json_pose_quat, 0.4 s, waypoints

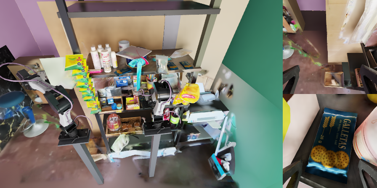R 259 -265 408, 61 25 -75, 36 -93 -2, 84. L 273 470 692, 83 -2 -56, -1 -100 3, 90. Camera -606 -110 1281, 75 -10 -65, -13 -99 0
{"right": {"position": [0.259, -0.265, 0.408], "rotation": [0.073, -0.920, -0.170, -0.345], "gripper": 0.084}, "left": {"position": [0.273, 0.470, 0.692], "rotation": [0.013, 0.884, 0.004, 0.467], "gripper": 0.090}}

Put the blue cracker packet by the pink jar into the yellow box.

{"right": {"position": [0.250, -0.282, 0.401], "rotation": [0.036, -0.932, -0.091, -0.350], "gripper": 0.083}}
